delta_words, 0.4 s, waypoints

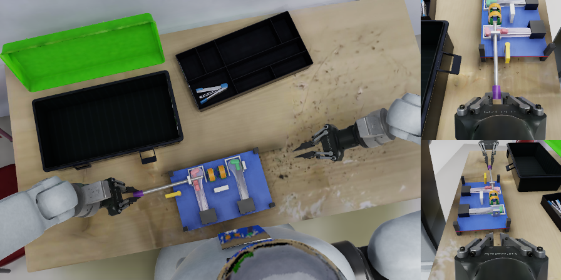R 218 1214 215, -73 67 -14, -19 0 98, 13. L -193 1298 119, 49 86 13, 26 0 -96, 16. Camera 1343, 0 98 20, 100 0 0

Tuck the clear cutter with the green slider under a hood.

R away 1 tipaway 0 close 1 L right 50 away 15 tipaway 0 close 16
